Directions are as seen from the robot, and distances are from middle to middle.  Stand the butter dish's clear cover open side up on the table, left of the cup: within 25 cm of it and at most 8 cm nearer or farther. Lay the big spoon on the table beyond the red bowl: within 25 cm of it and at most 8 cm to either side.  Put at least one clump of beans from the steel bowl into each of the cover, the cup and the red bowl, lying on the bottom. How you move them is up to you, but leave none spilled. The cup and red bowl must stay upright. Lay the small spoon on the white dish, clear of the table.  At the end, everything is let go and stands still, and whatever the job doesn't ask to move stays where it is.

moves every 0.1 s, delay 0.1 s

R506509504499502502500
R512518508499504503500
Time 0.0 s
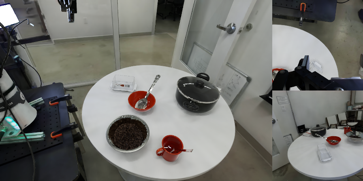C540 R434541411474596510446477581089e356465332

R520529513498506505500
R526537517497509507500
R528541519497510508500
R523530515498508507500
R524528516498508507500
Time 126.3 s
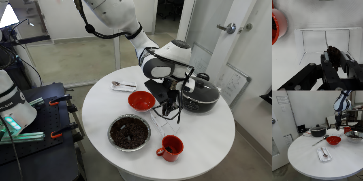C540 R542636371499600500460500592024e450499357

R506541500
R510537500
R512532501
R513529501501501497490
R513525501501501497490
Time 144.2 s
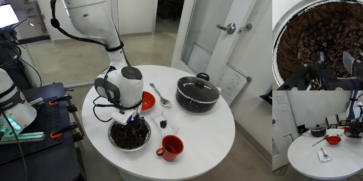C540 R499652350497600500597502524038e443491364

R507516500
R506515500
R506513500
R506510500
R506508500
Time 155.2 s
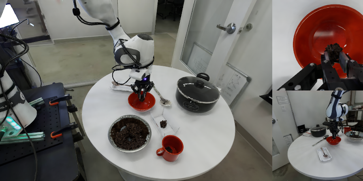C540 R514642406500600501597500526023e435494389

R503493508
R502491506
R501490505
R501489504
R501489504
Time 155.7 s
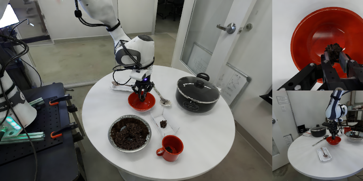C540 R515643407500600501597500526023e435496390

R500489503
R500491501
R499492498
R498494497
R498496497
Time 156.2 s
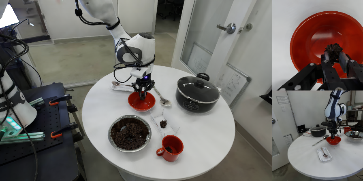C540 R516641408500600500597500524023e435495390

R497498498
R497500498
R496500498
R497500499
R498500499
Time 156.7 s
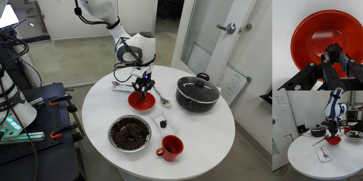C540 R515641408499600500597501524023e434495389

hold
hold
hold
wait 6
R501508500
R501516500
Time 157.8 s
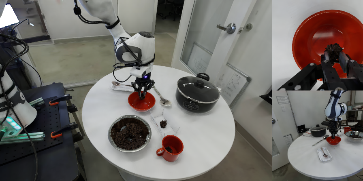C540 R515640408499600500597501524023e434495389

R500525500
R501530501
R502533502
R503531503
R505525504
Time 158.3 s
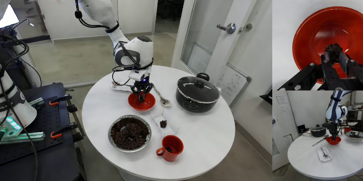C540 R513646406500600498597501524023e435497391

R507521505
R509519507
R509519507
R508519507
R508520507
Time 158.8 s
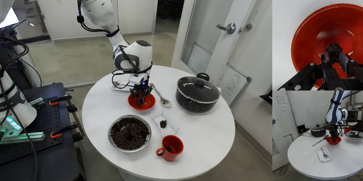C540 R513650406500600497597501524023e437500391

R507518507
R508516507
R508513507
R508511507
R507511507503500500490
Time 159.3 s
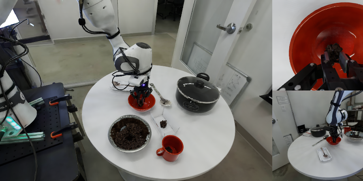C540 R513653405500600497597501524023e438502392

R507510507503500500490
R506510506
R504508503
R503505502
hold
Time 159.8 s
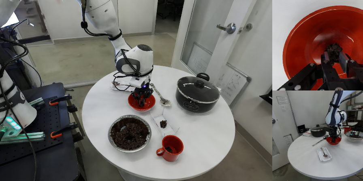C540 R515655407500600500597500524023e440504391

hold
R499497500
R498497500
R498497499
R498497499
R498497499
R498497499
R498497499
R498497499
R498497499500500501514
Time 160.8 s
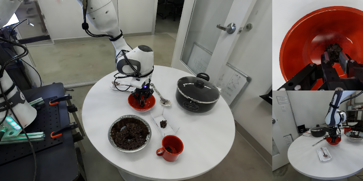C540 R516656407500600500597500524023e440505392

R498498499500500501511
R497498499500500501511
R497499499
R496499498
R497500499
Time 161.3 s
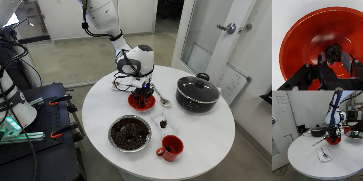C540 R516655408500600500597500524034e440505391

R497500499
hold
hold
hold
hold
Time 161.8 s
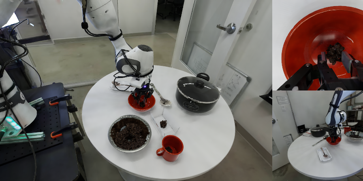C540 R515655407500600500597500524034e440504391

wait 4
R501489500
R501477500
R501456500500500500522
R500439498499500499522
R497426498499500499540
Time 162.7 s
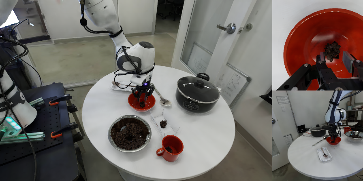C540 R516649408499600501597500524043e438500390

R495421498498500500530
R493432497498501500532
R493444497498502500522
R494467496498502499512
R495485496497502499500
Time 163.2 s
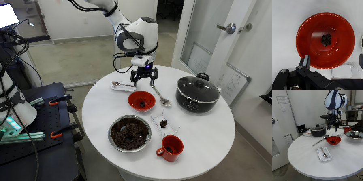C540 R516624408499600502597501526088e428486385

R497496496497502499500
R499501497497503499500
R502501498497503498500
R503500499497503498500
R504500500498502498500
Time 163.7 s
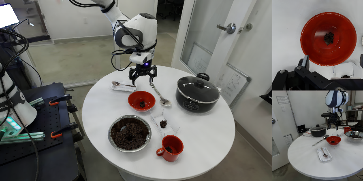C540 R514622407498600502597501525089e426483384

R504500500
R504501500
R504501499
R504501500
R503501500
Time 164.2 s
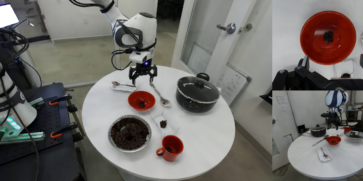C540 R514621407499600500597501524089e426483384

R502501501
R501502500
R501502500
R500502500
R500502500
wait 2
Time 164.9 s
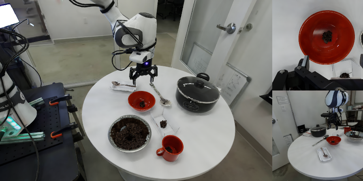C540 R515622407500600500597500524089e426483385

hold
hold
hold
hold
hold
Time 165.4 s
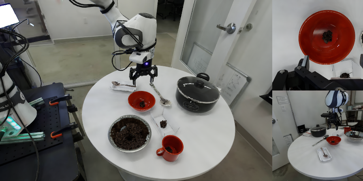C540 R515622407500600500597500524089e426483385

hold
hold
hold
hold
hold
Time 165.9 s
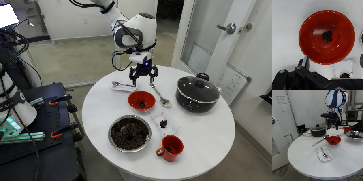C540 R515622407500600500597500524089e426483385

hold
hold
hold
hold
hold
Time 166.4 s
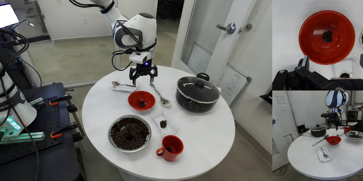C540 R515622407500600500597500524089e426483385

done
